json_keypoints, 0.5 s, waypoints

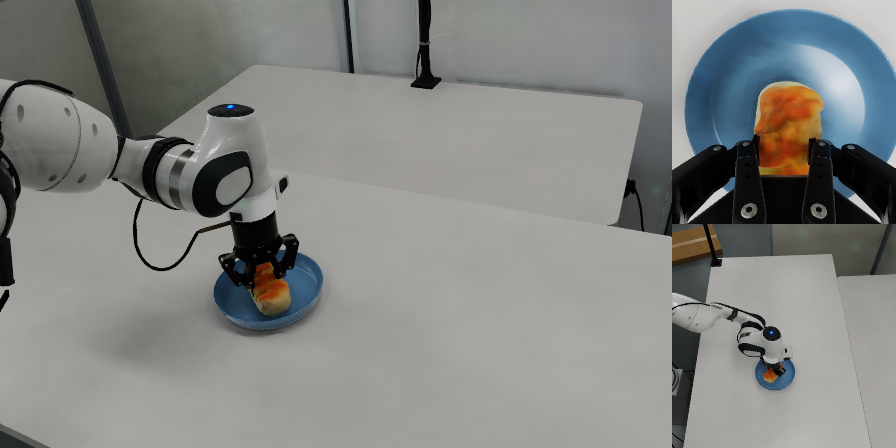R 613 0 27, -2 0 -100, 81 -59 -2, 42. Camera -23 -612 761, 67 47 -57, 52 -85 -10
{"arm": {"points": [615.4, -0.5, 147.2, 587.3, 17.9, 27.8, 637.8, -18.7, 26.6]}}

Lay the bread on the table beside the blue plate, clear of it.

{"arm": {"points": [610.4, -0.5, 195.9, 601.5, 6.3, 75.9, 619.4, -6.7, 75.9]}}
